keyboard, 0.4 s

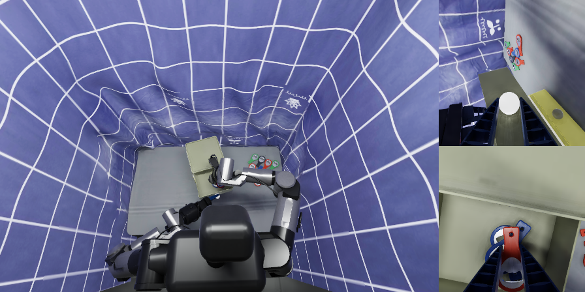R 13 1170 390, -14 96 23, 87 0 50, 24. L 6 1175 286, 75 38 54, -38 92 -11, 27. Camera 1351, 2 89 46, 100 -2 0

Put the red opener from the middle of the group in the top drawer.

R> f4 x24 L> x27
